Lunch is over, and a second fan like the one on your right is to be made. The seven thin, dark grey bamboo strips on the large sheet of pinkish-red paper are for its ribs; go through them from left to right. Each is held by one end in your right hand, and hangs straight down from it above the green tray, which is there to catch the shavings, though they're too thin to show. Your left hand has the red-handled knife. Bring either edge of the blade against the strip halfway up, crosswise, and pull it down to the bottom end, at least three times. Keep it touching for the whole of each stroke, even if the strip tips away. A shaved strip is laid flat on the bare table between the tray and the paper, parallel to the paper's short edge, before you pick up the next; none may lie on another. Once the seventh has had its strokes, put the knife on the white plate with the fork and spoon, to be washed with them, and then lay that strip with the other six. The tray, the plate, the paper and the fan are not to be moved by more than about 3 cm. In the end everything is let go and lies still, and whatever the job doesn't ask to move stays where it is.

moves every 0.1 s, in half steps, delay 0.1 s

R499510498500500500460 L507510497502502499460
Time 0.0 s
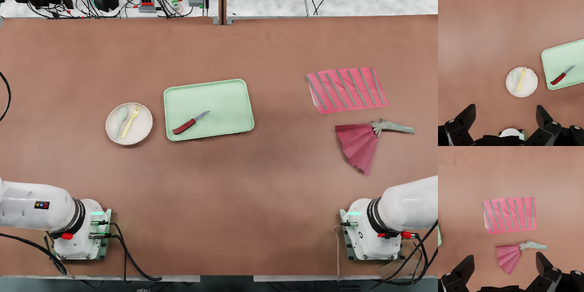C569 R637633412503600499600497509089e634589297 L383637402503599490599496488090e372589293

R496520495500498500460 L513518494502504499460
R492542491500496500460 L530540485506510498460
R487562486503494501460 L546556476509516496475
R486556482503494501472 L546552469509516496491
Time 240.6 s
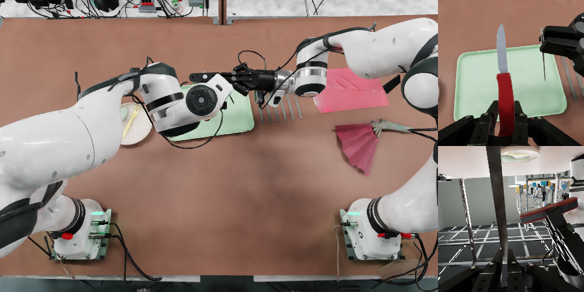C569 R498691385401484498502499400011e615609328 L486707365498588547600501502027e406594266

L407512482491514500490
L401524469483518496490
L403536462480524498490
L402544464478528501490e465494454
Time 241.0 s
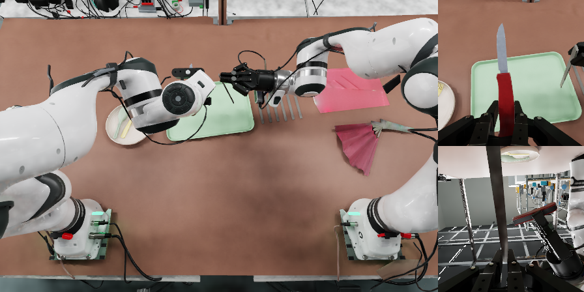C569 R498691385401484498502499400011e615609328 L472703368499587549600501499027e398591264

L429540472483524501490
L424528485493522503490
L413514494498522505490e526526404
L399510494501524506490
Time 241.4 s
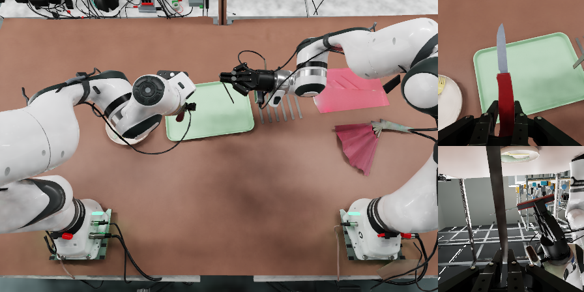C569 R498691385401484498502499400011e615609328 L462709364506592538599498488027e394590261

L410504500505520507490
L405506502506518508490
L404510500503520507490e517526434
L398518496499524507490
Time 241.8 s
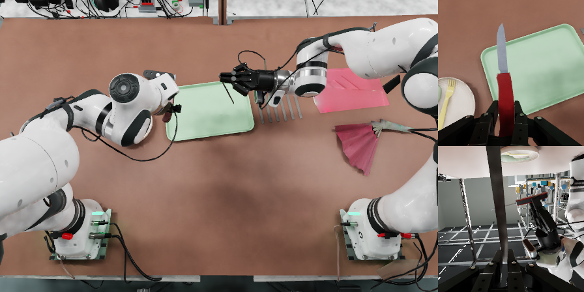C569 R498691385401484498502499400011e615609328 L450710364509592537598499479027e397593250

L414518494498518505490
L414524492496518506490e504510474
L415530489493520505490e499504487
L404536490493524505490
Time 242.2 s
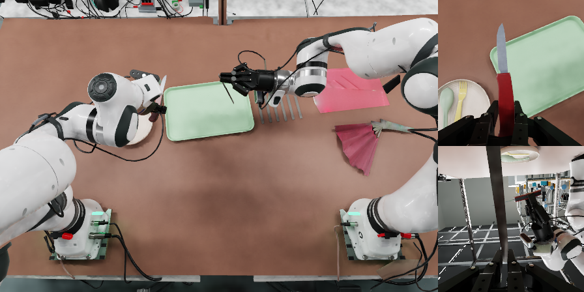C569 R498691385401484498502499400011e615609328 L439712365511593536595500470027e398594246

L420528491495518504490
L422538490493520503490e501496513
L427548488492522501490e502492530
L419560489492524501490
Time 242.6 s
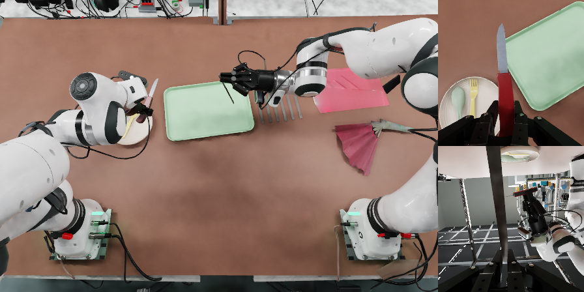C569 R498691385401484498502499400011e615609328 L428716364512594533592501462027e397594246

L431552493493518503490
L440566493492518501490e500480574
L449578494491520500490e493474608
L448590496489522500490
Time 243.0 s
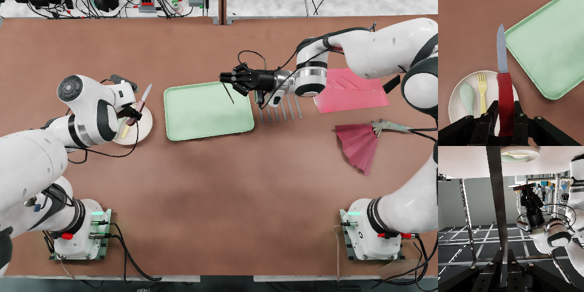C569 R498691385401484498502499400011e615609328 L418721364513594530588503453027e398593250

L459582496489518500490
L476580495489514496490
L491576493493510494490e452476641
L498570494495508493490e443482640
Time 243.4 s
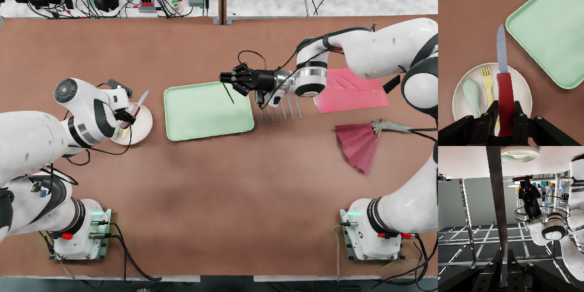C569 R498691385401484498502499400011e615609328 L410730364513595527585504447027e396590263

L502562495495506493490
L506548498495506493490
L508542499494504492490
L509532496495506493490
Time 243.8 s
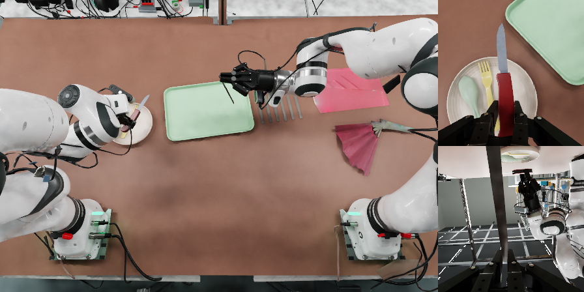C569 R498691385401484498502499400011e615609328 L408737364513596526584504446027e392589277

L511530495495504493490
L512530493497502493490
L513532490498502494490
L511536484495502493490
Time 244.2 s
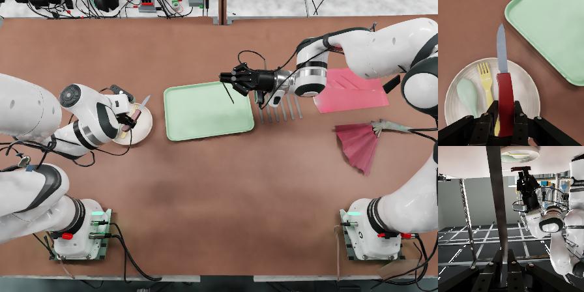C569 R498691385401484498502499400011e615609328 L408740365514596526583503445027e384588286

L509534481495502493490
L508528479495502493490
L510522478
L508518479
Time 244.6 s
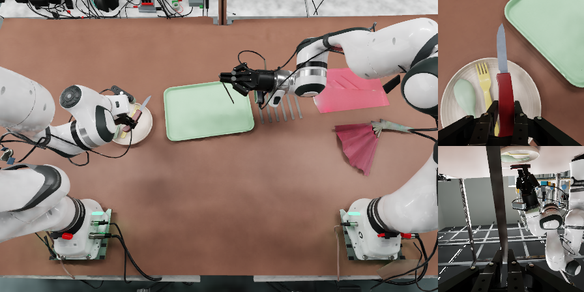C569 R498691385401484498502499400011e615609328 L409742366515595526583501445027e379589292

L505516482
L505514482
L506514484
L506510489
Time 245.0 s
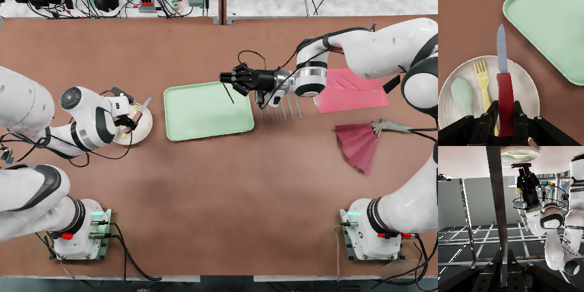C569 R498691385401484498502499400011e615609328 L409743364516596525583501444027e377589294

L504506494
hold
hold
L495498504
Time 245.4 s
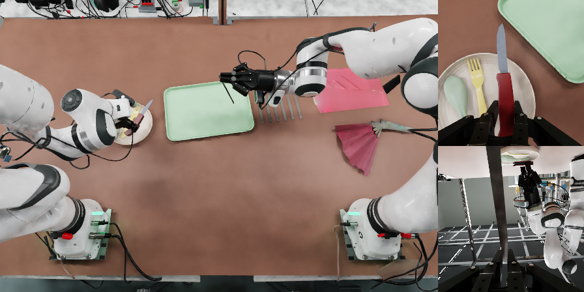C569 R498691385401484498502499400011e615609328 L410744363517596524583499444027e375590296

L497498503
L497498503
L496498502
L496498502
L496498502
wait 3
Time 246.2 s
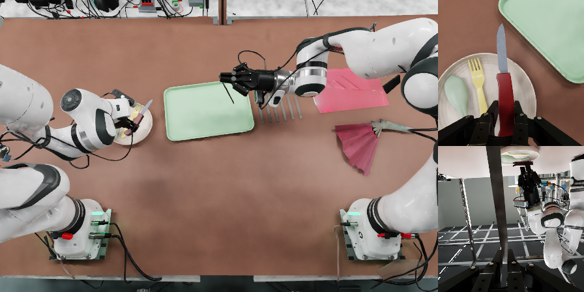C569 R498691385401484498502499400011e615609328 L410744363517596524583499444027e375590296

L499504503
L499510503
L499512503
L503516501
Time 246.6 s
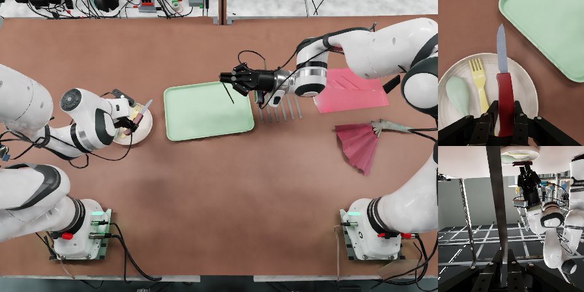C569 R498691385401484498502499400011e615609328 L409744364517596524582500443027e375590297

L509520500
L513520499
L514524498
L515526500498494496490
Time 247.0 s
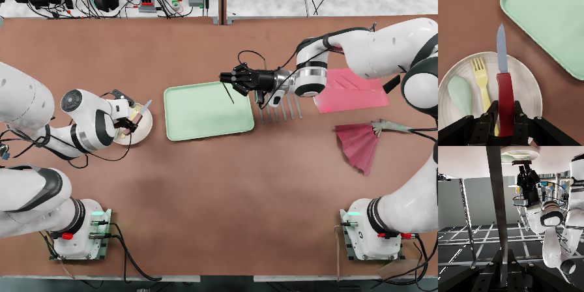C569 R498691385401484498502499400011e615609328 L408746364515596525582502442027e375590299

L514524503498494496490
L515524504498496496490
L515526504
L513522505
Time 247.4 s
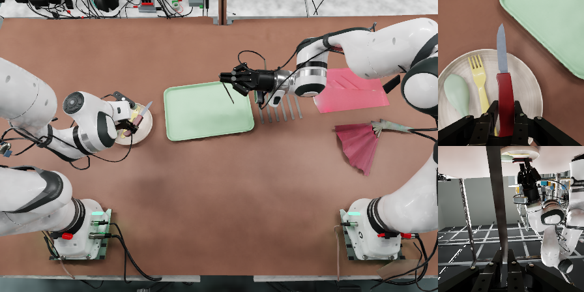C569 R498691385401484498502499400011e615609328 L408748363515596524582502443027e375592302

L511524506
L511526506
L511524506
L511526506
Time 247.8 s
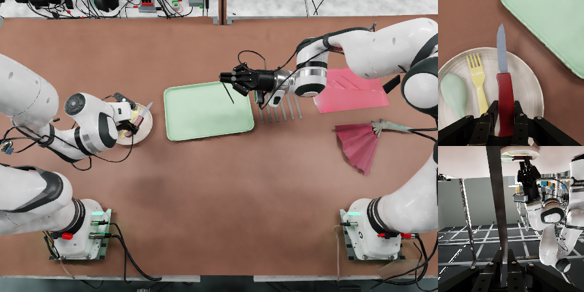C569 R498691385401484498502499400011e615609328 L408750363516596524583501444027e374593306

L511528506
L511526506e480532559
L511528506e475536563
L511530506
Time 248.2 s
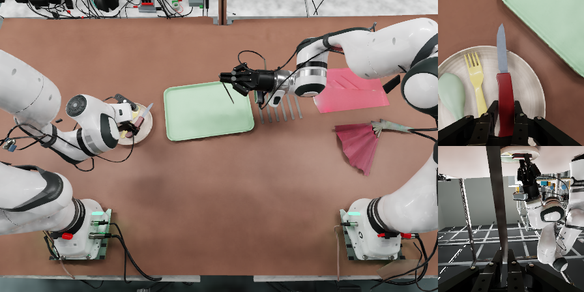C569 R498691385401484498502499400011e615609328 L408752364515596525582501443027e372595310

L513526505
L511522504
L508516503
L505512502
